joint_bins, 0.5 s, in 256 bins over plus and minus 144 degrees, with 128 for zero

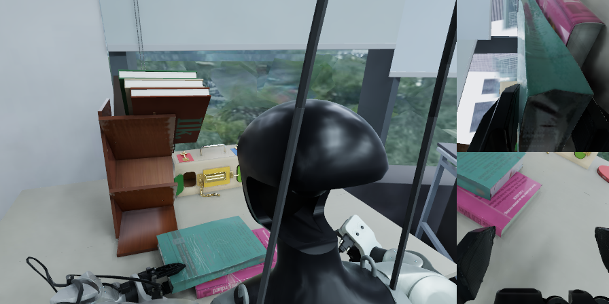R joints 23 -34 -31 -42 23 25 36, 242 -216 107, 88 36 -32, 45 -84 28, 81. L joints -59 53 -76 51 59 -56 61, 307 113 42, 36 -92 -14, -7 12 -99, 32. Camera -176 130 541, 89 -24 -38, -26 -97 0

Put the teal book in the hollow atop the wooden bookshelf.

128 128 128 128 128 128 128 255 128 127 128 129 129 128 130 0
